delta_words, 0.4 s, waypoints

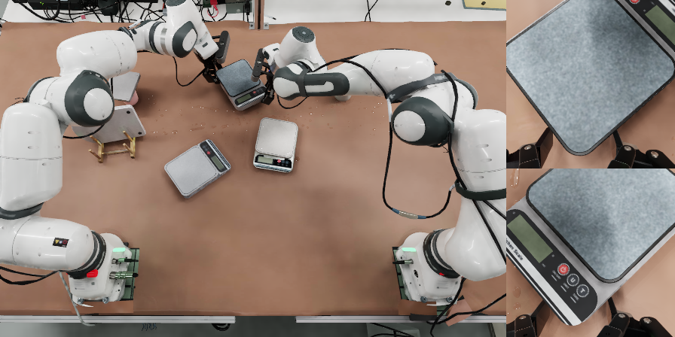R 49 1018 707, -30 95 7, 21 -1 98, 65. L -138 1003 788, 26 96 -4, -18 1 -98, 65. Camera 1036, 0 93 36, 100 0 0

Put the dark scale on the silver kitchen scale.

R left 23 up 35 away 3 tipaway 2 tipleft 3 close 1 L right 26 up 18 near 16 tipnear 1 cw 1 tipright 2 open 1
